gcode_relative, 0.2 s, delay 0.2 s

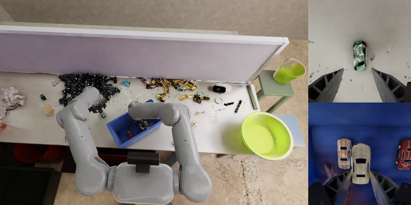R 382 75 61, 1 0 -100, -58 81 0, 30. L 477 385 51, 3 3 -100, -61 79 0, 50. Camera -13 -34 1224, 44 1 -90, 5 -100 1

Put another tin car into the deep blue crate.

T1 G91 G1 X0.6 Y0.4 Z0.4 A0.1 B-0.2 C0.1 S0.0
T2 G91 G1 X-0.6 Y1.2 Z-0.6 A-0.1 B0.0 C0.1 S50.2
